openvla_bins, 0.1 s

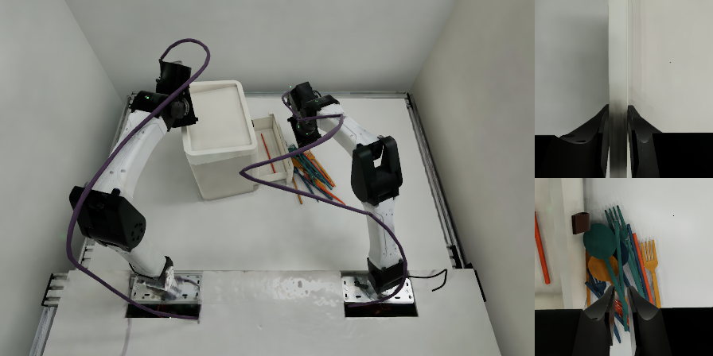R 119 -110 1056, -10 16 98, 95 -28 14, 11. L -240 -170 890, -18 -25 95, 97 -21 12, 15. Camera 950, 0 -50 -87

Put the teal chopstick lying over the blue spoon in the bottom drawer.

128 130 132 128 127 128 29 128 128 128 128 128 128 0
